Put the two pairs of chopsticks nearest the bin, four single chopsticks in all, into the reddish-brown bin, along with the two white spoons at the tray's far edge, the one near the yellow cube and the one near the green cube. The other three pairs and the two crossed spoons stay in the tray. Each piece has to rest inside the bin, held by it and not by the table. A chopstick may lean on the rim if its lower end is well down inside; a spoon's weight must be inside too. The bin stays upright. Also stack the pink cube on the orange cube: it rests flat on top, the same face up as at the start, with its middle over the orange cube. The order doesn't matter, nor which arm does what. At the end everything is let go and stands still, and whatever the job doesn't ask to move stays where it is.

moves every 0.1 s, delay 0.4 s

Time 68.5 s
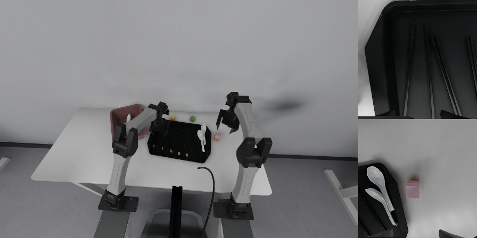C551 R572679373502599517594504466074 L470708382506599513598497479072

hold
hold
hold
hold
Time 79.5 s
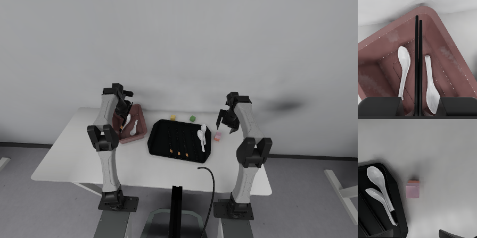C551 R572679373502599517594504466074 L412685402501596530598505482010

L499557499492501499491
L499550499494501499491
L499545498495501499491
L499535499496501499491
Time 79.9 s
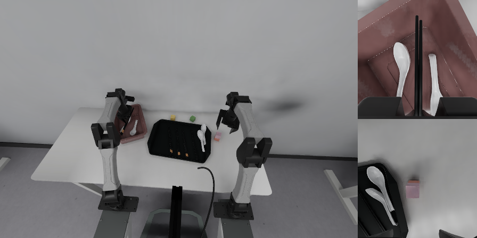C551 R572679373502599517594504466074 L410700403501598520598503483010

L499529499496501499491
L500525498496502499491
L500524496495502499491
L500523496495501499516
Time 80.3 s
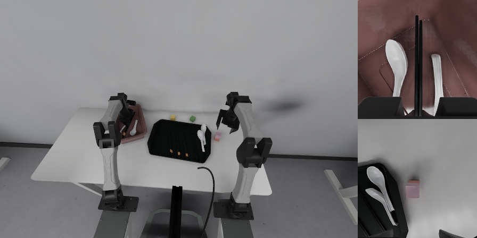C551 R572679373502599517594504466074 L410708402501599517598502483010

L500523496495501499516
L500520496496501499515
L500512497
L500504498
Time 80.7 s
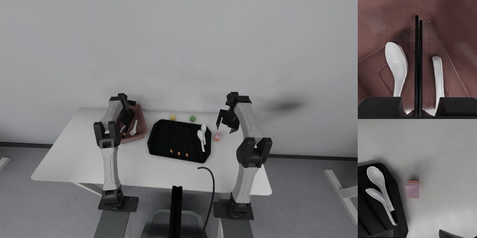C551 R572679373502599517594504466074 L410709403501598518598502482010

hold
hold
hold
hold
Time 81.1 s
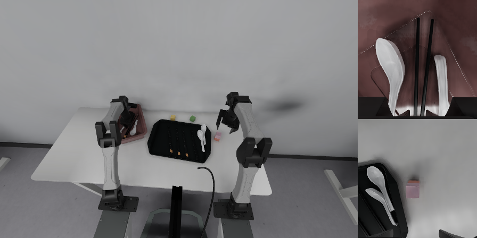C551 R572679373502599517594504466074 L410715402502599514598501481026

L501481500503500500500
L500463500506500501500
L504440499509499501500
L507418497512499502500
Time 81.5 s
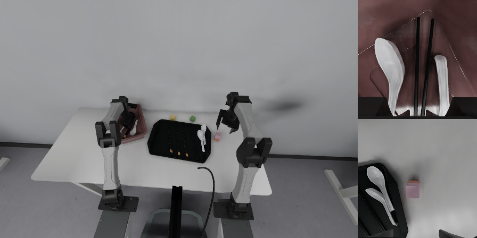C551 R572679373502599517594504466074 L410716402502599514598501481026

L507427497510499501500
L519432492508497501500
L530441488505496500500
L543454481500495499504
L550461479499494499500
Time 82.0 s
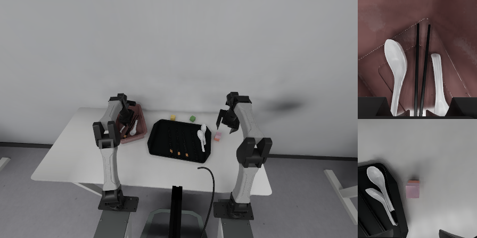C551 R572679373502599517594504466074 L410709402502598518598501481026

L549468479499493500505
L545474478498491500500
L541481476497490501500
L539486475496489501500
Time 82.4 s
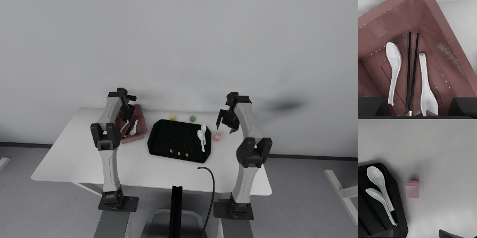C551 R572679373502599517594504466074 L415695401502597524598502483026

L540489475496490502500
L540488477497490502500
L540487478499490502500
L539487478500490502500
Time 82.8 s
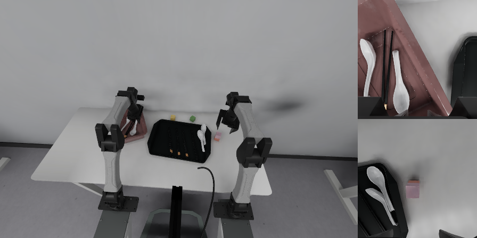C551 R572679373502599517594504466074 L433691396505598521599498486031

L538487479501489502500
L539487483502489502500
L539489486503490502500
L540491487504490502500
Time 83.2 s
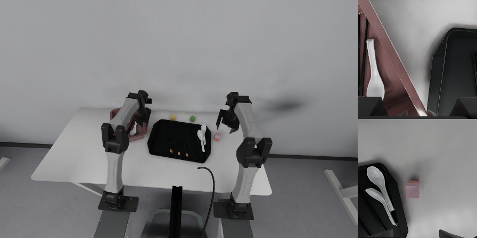C551 R572679373502599517594504466074 L447694390504599515600497491031

L539493487504490502500
L539493488504490502500
L540493490505490502500
L540495490504489502500
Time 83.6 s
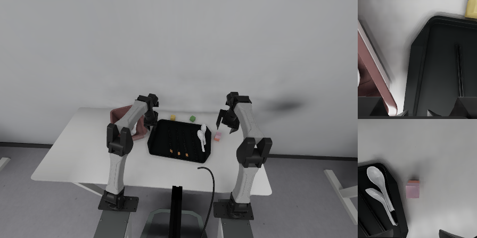C551 R572679373502599517594504466074 L460695384503599512600498497031

L540501491504490502500
L537505493504490502500
L526506498503491502500
L519513502503492502500
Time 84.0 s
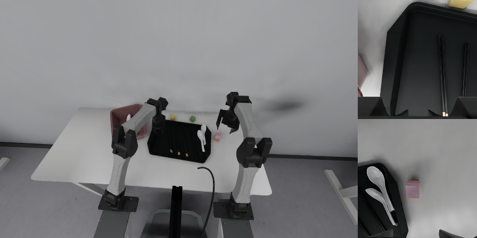C551 R572679373502599517594504466074 L472696378501599512600498502031

L514516505503493502500
L513516505504494502500
L512517502503496503500
L509514500502497503500
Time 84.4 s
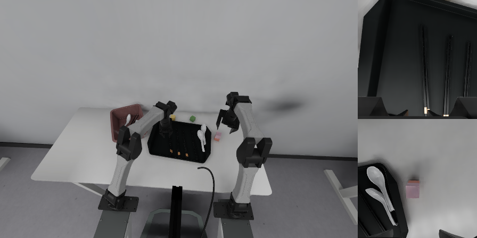C551 R572679373502599517594504466074 L483698374501599512600498507031

L506514501502497503500
L503513502502497503500
L502513503502498503500
L502513503502498503500
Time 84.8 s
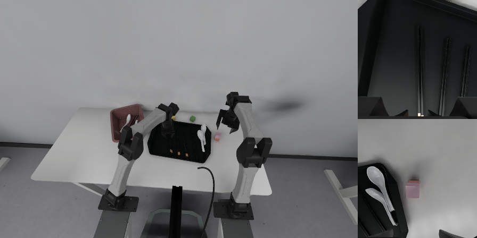C551 R572679373502599517594504466074 L486701374501599513599497511031

L502514503501498503500
L501514502501498503500
L501512501501498503500
L501508501501498503500
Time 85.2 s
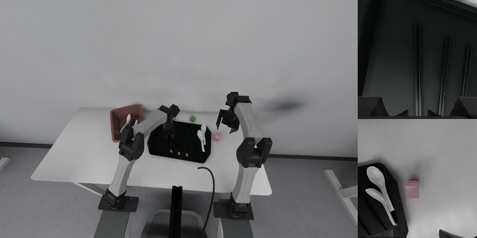C551 R572679373502599517594504466074 L487704374501599514599497512031

L501505501502498503500
L501504501502498503500
L501504501501498503500
L500503501501498503500
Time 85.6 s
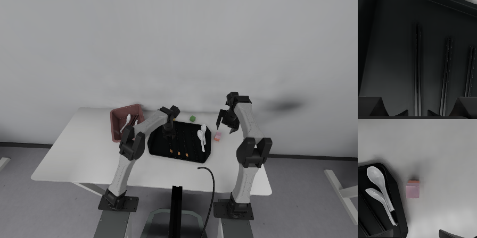C551 R572679373502599517594504466074 L487707375501599513599497512031

L501503500501499503500
hold
hold
hold
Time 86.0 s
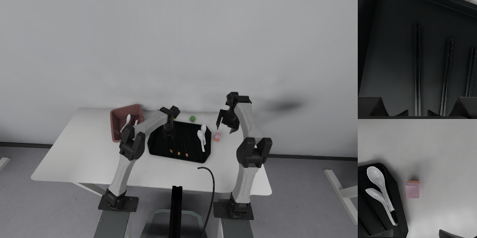C551 R572679373502599517594504466074 L487708375501599514599498513031

L499498502
L499498502
L499498501
L499498501
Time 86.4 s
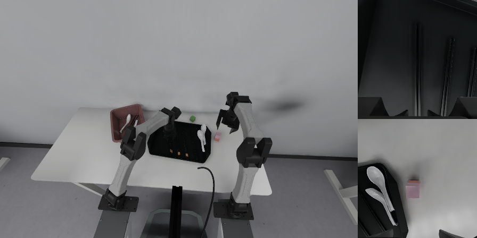C551 R572679373502599517594504466074 L488709375498599515599500513031

L499498501
L499498501
hold
hold
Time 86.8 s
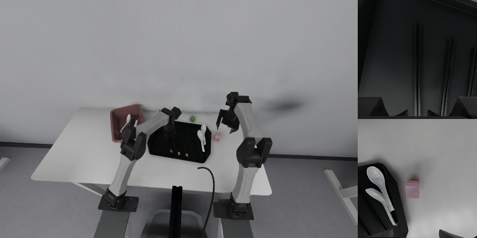C551 R572679373502599517594504466074 L488709375498599515599500513031

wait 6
L499502498
L498505498
L498505498
L497508498
L497510499
L498509500
L499509502
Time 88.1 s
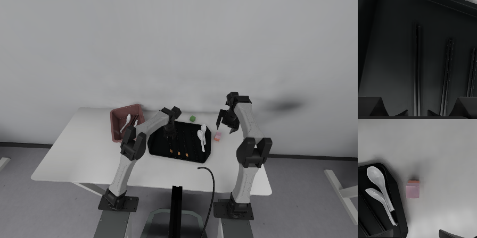C551 R572679373502599517594504466074 L488709375498599515599500513031

L500510504
L500509504
L500509504
L500511504
